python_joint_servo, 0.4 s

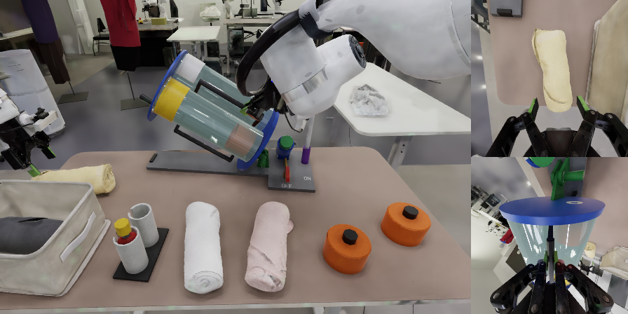R joints 21 2 11 -120 69 168 71, 617 -67 249, 56 59 -59, -83 36 -43, 15. L joints 5 8 16 -116 -20 118 116, 545 542 105, 1 -27 -96, -100 -8 1, 86. Camera -94 -39 568, 82 1 -57, 0 -100 -2
right.servo_j([0.360, 0.036, 0.189, -2.094, 1.200, 2.930, 1.236])
right.gripper.move(0.015)
left.servo_j([0.090, 0.140, 0.273, -2.022, -0.342, 2.065, 2.023])
left.gripper.move(0.086)

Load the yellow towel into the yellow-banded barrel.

right.gripper.move(0.000)
left.servo_j([0.076, 0.139, 0.272, -2.074, -0.347, 2.141, 2.003])
left.gripper.move(0.087)
